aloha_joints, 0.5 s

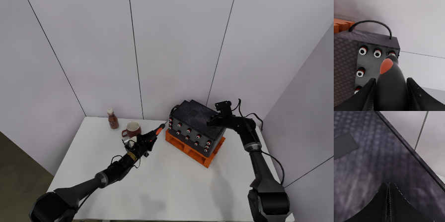R joints 5 101 -101 16 49 -24, 491 -209 265, 68 31 -66, 40 -92 -2, 0. L joints -27 84 -41 10 -41 -109, 384 81 233, 82 -57 1, 10 17 98, 32. Camera -66 8 901, 68 2 -74, 6 -100 3
[-0.474, 1.472, -0.720, 0.174, -0.719, -1.895, 0.32, 0.081, 1.755, -1.766, 0.285, 0.861, -0.414, 0.00]

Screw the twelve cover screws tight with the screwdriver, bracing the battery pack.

[-0.478, 1.474, -0.732, 0.171, -0.711, -1.895, 0.00, 0.083, 1.749, -1.712, 0.285, 0.818, -0.420, 0.00]
